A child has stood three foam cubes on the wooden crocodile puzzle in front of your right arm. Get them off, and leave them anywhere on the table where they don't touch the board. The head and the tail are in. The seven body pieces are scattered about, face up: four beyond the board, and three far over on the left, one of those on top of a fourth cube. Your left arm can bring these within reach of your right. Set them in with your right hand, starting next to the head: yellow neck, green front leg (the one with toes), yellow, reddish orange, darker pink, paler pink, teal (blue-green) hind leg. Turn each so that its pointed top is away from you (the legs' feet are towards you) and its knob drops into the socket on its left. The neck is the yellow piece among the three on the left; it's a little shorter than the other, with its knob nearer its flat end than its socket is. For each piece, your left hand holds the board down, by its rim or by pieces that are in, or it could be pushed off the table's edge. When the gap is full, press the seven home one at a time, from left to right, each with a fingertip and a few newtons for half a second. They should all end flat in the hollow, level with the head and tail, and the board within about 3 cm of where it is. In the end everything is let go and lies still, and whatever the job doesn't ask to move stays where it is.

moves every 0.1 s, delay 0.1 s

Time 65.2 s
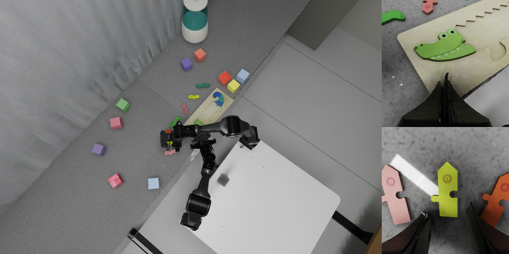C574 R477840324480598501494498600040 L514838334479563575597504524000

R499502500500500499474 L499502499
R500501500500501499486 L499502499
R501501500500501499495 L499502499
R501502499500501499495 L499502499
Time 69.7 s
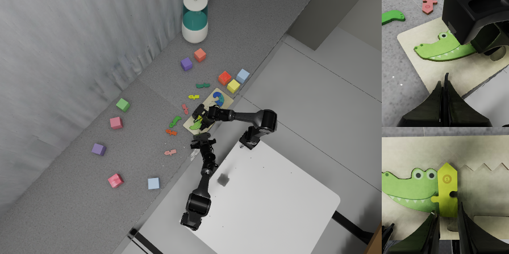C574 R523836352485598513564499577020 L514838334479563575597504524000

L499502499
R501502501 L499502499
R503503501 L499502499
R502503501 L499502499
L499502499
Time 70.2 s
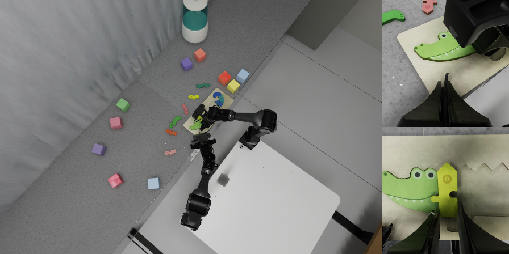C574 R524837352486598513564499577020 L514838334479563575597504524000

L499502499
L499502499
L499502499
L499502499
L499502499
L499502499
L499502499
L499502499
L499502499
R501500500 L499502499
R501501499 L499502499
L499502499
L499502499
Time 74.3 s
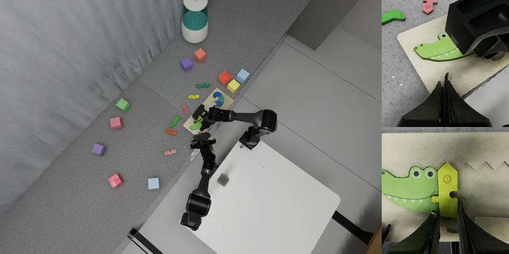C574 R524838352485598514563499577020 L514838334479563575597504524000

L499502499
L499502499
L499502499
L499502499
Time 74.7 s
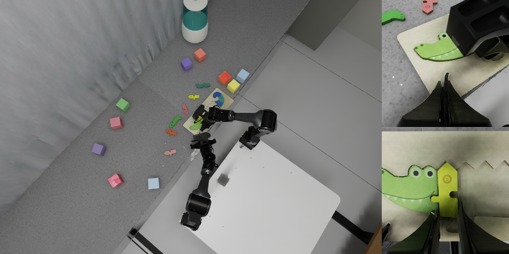C574 R524838352486598513563498578020 L514838334479563575597504524000

L499502499
L499502499
L499502499
L499502499
R500500500500499500514 L499502499
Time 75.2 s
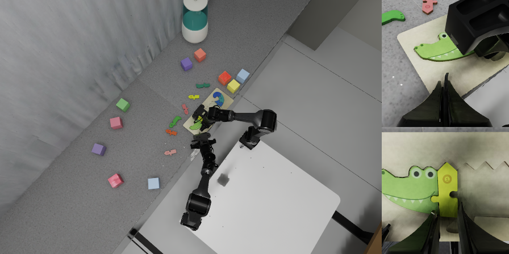C574 R524838352486598513563498578020 L514838334479563575597504524000

R500500500500499500508 L499502499
L499502499
L499502499
L499502499
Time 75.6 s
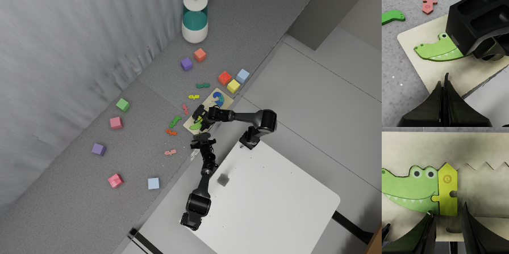C574 R524838352486598513562498578028 L514838334479563575597504524000

L499502499
L499502499
L499502499
L499502499
L499502499
L499502499
L499502499
L499502499
L499502499
L499502499
R499500499 L499502499
R498500498 L499502499
R498500497 L499502499
R497500495 L499502499
R497500496 L499502499
R498500497 L499502499
L499502499
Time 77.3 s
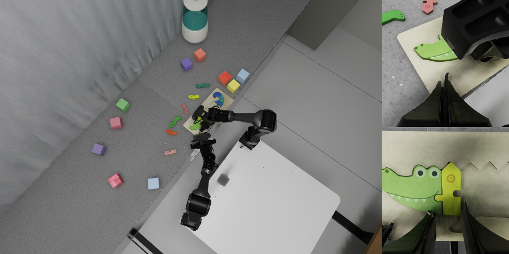C574 R523838351486598513562498578028 L514838334479563575597504524000

L499502499
L499502499
L499502499
L499502499
L499502499
L499502499
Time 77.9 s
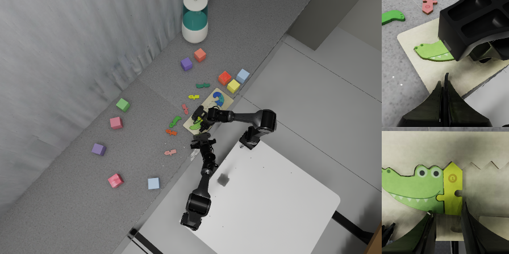C574 R523838351486598513562498578028 L514838334479563575597504524000

L499502499
L499502499
L499502499
L499502499
L499502499
L499502499
R499493503 L499502499
R499485505500498500500 L499502499
R495483517500491500500 L499502499
R493485527499484500500 L499502499
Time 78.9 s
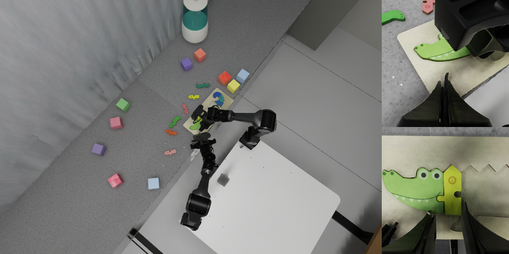C574 R522834353486598514560497580028 L514838334479563575597504524000

R485488526498479501500 L499502499
R479490519498476501500 L499502499
R472490509498474502513 L499502499
R469490503498474503513 L499502499
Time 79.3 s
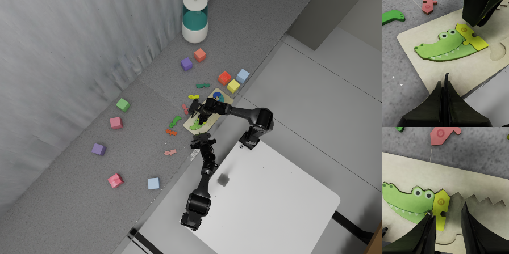C574 R517831360484598510542498591031 L514838334479563575597504524000

R468490499498475503508 L499502499
R468490497498475504500 L499502499
R469491495498475505500 L499502499
R469491493498475506500 L499502499
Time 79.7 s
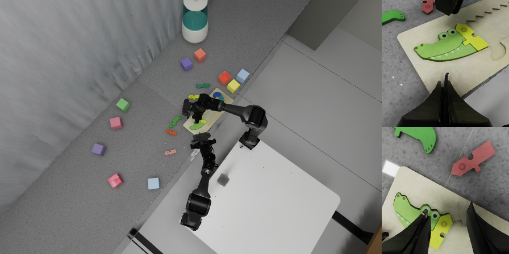C574 R507830362481598504514499599041 L514838334479563575597504524000

R470491492498475507500 L499502499
R470491492499475507500 L499502499
R471492491499475508500 L499502499
R471492491499475509500 L499502499
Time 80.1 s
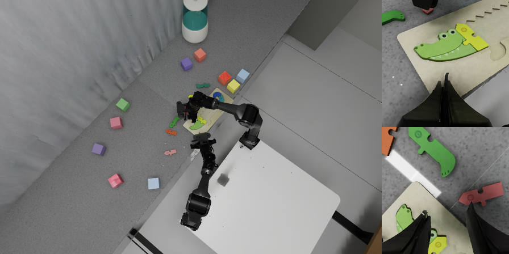C574 R498830361478597498486499599041 L514838334479563575597504524000

R471492490499475509500 L499502499
R471492490499475510500 L499502499
R479491491498483508500 L499502499
R481491491498484508500 L499502499
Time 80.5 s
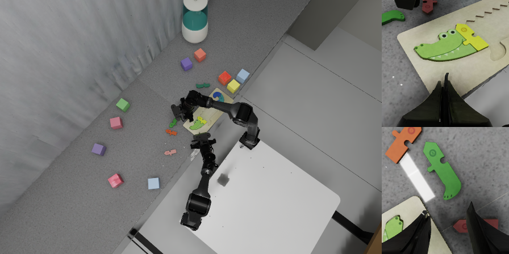C574 R490831361475596492460497591041 L514838334479563575597504524000

R482490491498485509500 L499502499
R482489492498485509500 L499502499
R487488492498490508500 L499502499
R488487494498493508500 L499502499
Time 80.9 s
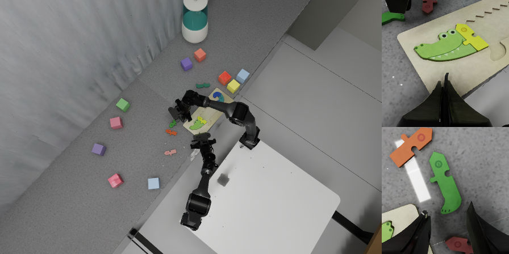C574 R486833360474596487445496583041 L514838334479563575597504524000

R488486494498493508500 L499502499
R486486494498492508500 L499502499
R486486494498492508500 L499502499
R487486494497492508500 L499502499
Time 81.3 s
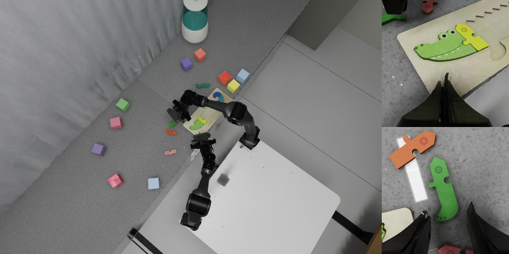C574 R483835360473595486436493577041 L514838334479563575597504524000

R489486493497494508500 L499502499
R492484493497496507500 L499502499
R495483494497499507500 L499502499
R495482494497500507500 L499502499
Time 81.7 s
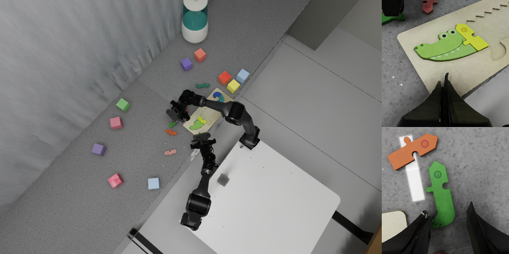C574 R481836360473595484432493573041 L514838334479563575597504524000

R495482494496501506500 L499502499
R495482494496501506500 L499502499
R496483495497501506500 L499502499
R498486497499501504500 L499502499
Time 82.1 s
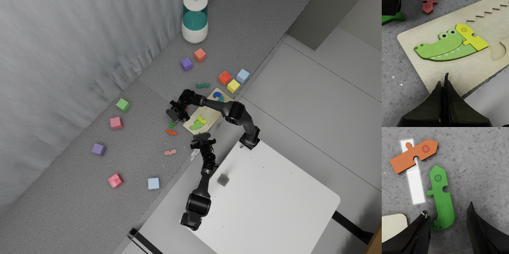C574 R480834359470593481432493573041 L514838334479563575597504524000

R499490498 L499502499
R500497500 L499502499
L499502499
L499502499
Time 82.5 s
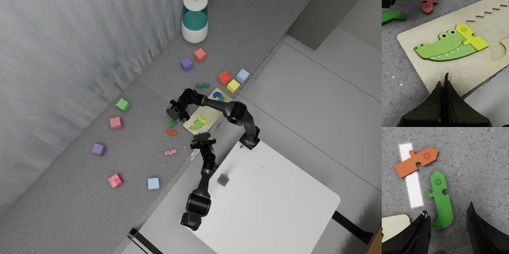C574 R480831358468593481432491573041 L514838334479563575597504524000

L499502499
R499507498500500498500 L499502499
R499513496500500497500 L499502499
R499516495500500496500 L499502499
R499519495500500495500 L499502499
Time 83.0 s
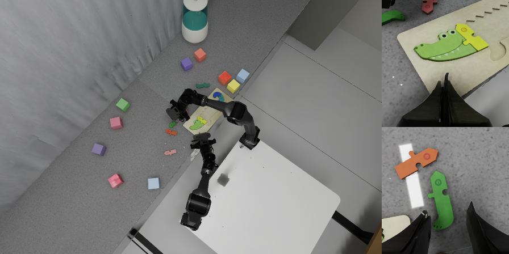C574 R480832358468593481433492574041 L514838334479563575597504524000

R499519496500500495500 L499502499
R500518498501499495500 L499502499
R500517499501499495500 L499502499
R500516499501499496500 L499502499
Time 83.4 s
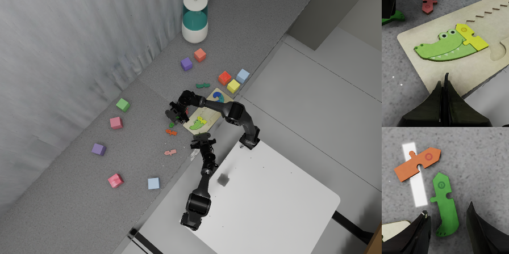C574 R480835356471594480433495574041 L514838334479563575597504524000

R499516500501499496500 L499502499
R499512500501499497500 L499502499
R499510500501499497500 L499502499
R499507500 L499502499
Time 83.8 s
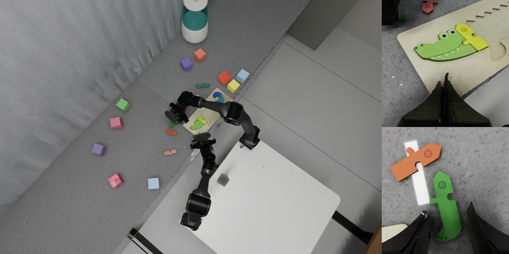C574 R479838356474594479434498575041 L514838334479563575597504524000

R500506500 L499502499
R501506500502498498500 L499502499
R501506500502498498500 L499502499
R501505500 L499502499
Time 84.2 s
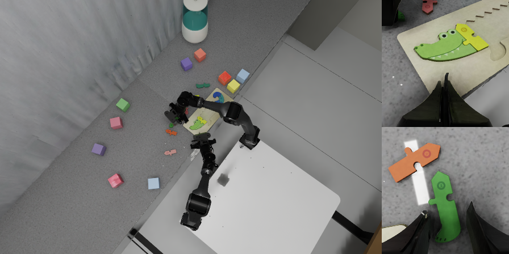C574 R479839356474594480433498575041 L514838334479563575597504524000

R500503500 L499502499
L499502499
L499502499
L499502499
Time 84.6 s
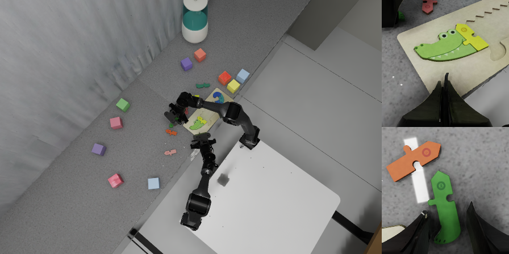C574 R479839356475595481433497574041 L514838334479563575597504524000

L499502499
L499502499
R501502500 L499502499
R501502500499500500474 L499502499
R501502500499500500474 L499502499
R501502500500500500485 L499502499
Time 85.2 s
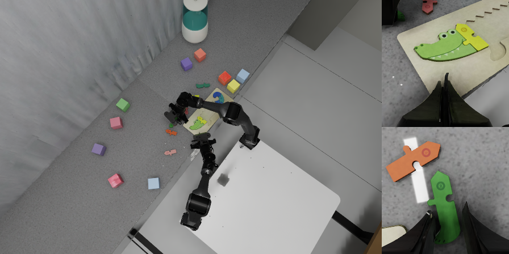C574 R479839356475595481432497574027 L514838334479563575597504524000

R502502500499500499492 L499502499
R502502499499500499493 L499502499
R502502499499500499493 L499502499
R501501500 L499502499
L499502499
L499502499
L499502499
L499502499
L499502499
L499502499
L499502499
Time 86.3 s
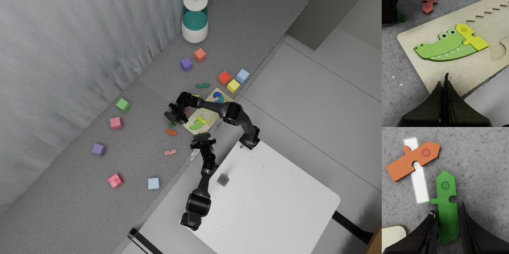C574 R479839357475595481432497574023 L514838334479563575597504524000

R500496500501500501490 L499502499
R500492500501500503490 L499502499
R502487500501502503490 L499502499
R504483500502503503490 L499502499
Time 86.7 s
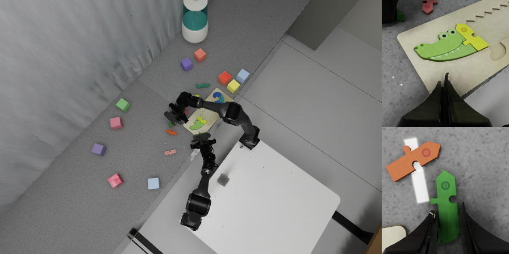C574 R479839356475595480432497573023 L514838334479563575597504524000

R510478501501510502490 L499502499
R515473503502516502490 L499502499
R519473505502521500490 L499502499
R521476507502523499490 L499502499
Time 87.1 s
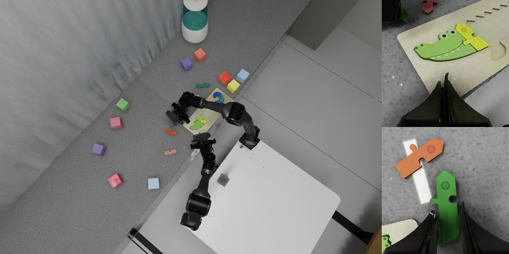C574 R483836356475595482440499580023 L514838334479563575597504524000

R521481508502524498490 L499502499
R523484509502524498490 L499502499
R524486509502524498490 L499502499
R524487510502524498490 L499502499
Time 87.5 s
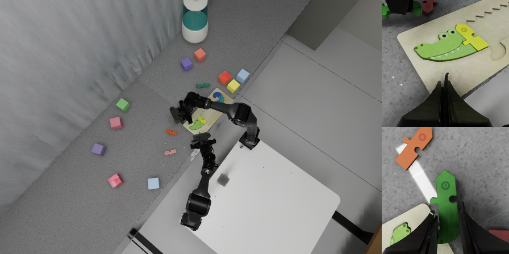C574 R491832357476597490466502594023 L514838334479563575597504524000

R524489510503524499490 L499502499
R525490511503525500490 L499502499
R526492511504525501490 L499502499
R524492513505525502490 L499502499
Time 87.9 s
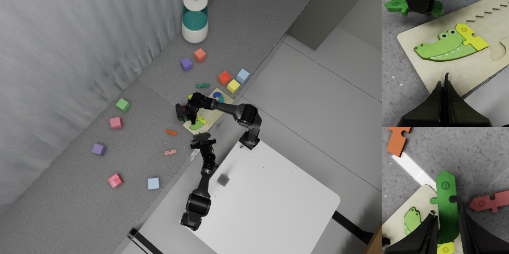C574 R500831358479598495492503600023 L514838334479563575597504524000

R524494514505524503490 L499502499
R524496514505524504490 L499502499
R524498514505524504490 L499502499
R524499514506524505490 L499502499
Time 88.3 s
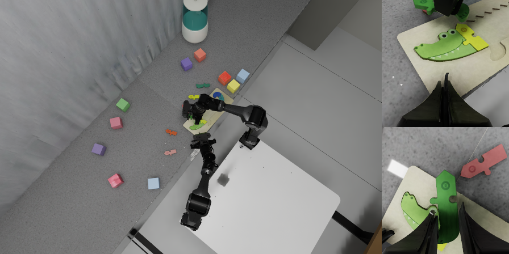C574 R510830359479598502519502598023 L514838334479563575597504524000

R524500513506524505490 L499502499
R524501512506524505490 L499502499
R521503508506523505490 L499502499
R518505505506521505490 L499502499
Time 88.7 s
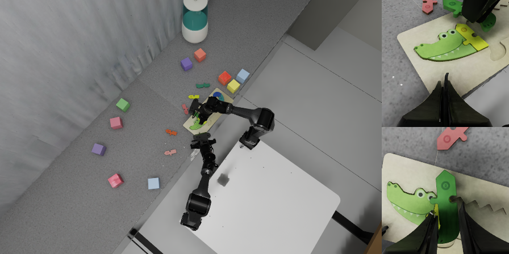C574 R520832360479597510545500589023 L514838334479563575597504524000

R511505504506516505490 L499502499
R505505502505511505490 L499502499
R501505502505508505490 L499502499
R499505502505506504490 L499502499
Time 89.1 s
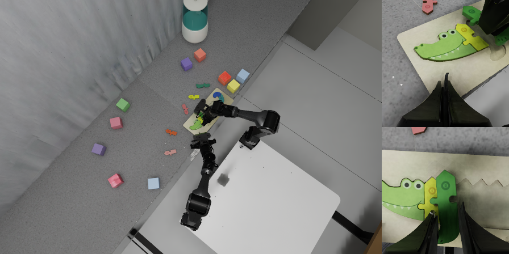C574 R524834359479597515559501581023 L514838334479563575597504524000

R498504503506505503490 L499502499
R497503503506504503490 L499502499
R498503503506504503490 L499502499
R498504503506504503490 L499502499
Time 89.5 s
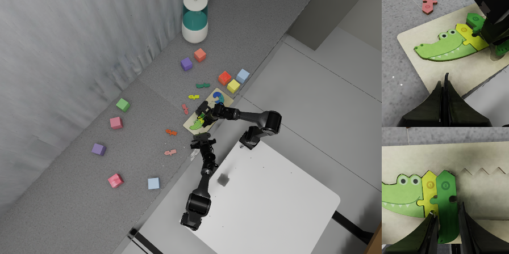C574 R526836356479596517567501575023 L514838334479563575597504524000

R496503504505502503490 L499502499
R494501506505500503490 L499502499
R493499508505498502490 L499502499
R493498508506497502490 L499502499
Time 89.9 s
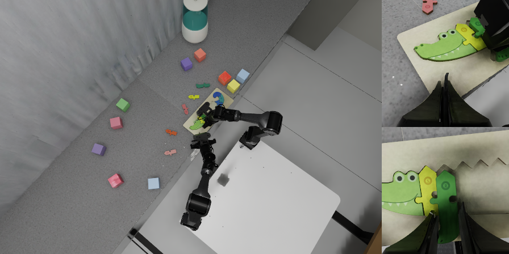C574 R527837356479596518570501572023 L514838334479563575597504524000

R493498508506497502490 L499502499
R493498508505497502490 L499502499
R495499507504498501490 L499502499
R497500504503498501490 L499502499
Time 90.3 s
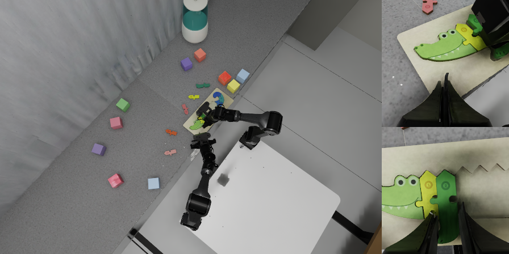C574 R526836357478595521569500573023 L514838334479563575597504524000

R498501502 L499502499
L499502499
L499502499
L499502499
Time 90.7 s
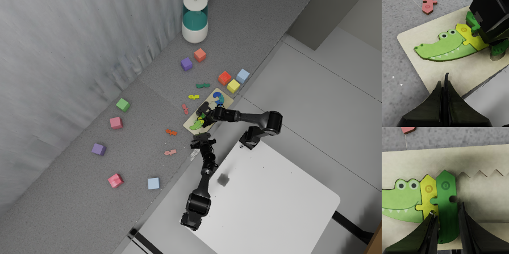C574 R525836358477595523567499574023 L514838334479563575597504524000

L499502499
R502502499499501497490 L499502499
R504503499498502495490 L499502499
R504503499498502495490 L499502499
R503501500498501496490 L499502499
L499502499
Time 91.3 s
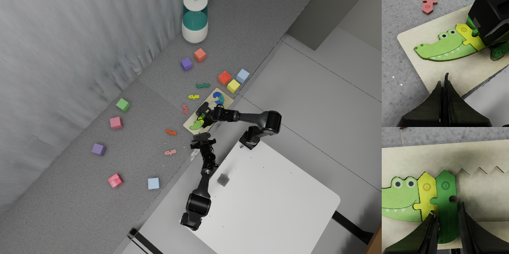C574 R526837357480595522568498573023 L514838334479563575597504524000

L499502499
L499502499
L499502499
L499502499
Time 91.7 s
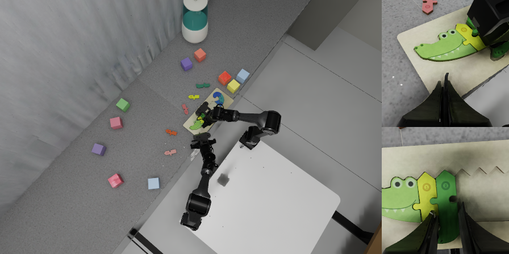C574 R526837358481596522568497573023 L514838334479563575597504524000

L499502499
L499502499
hold
L499502499
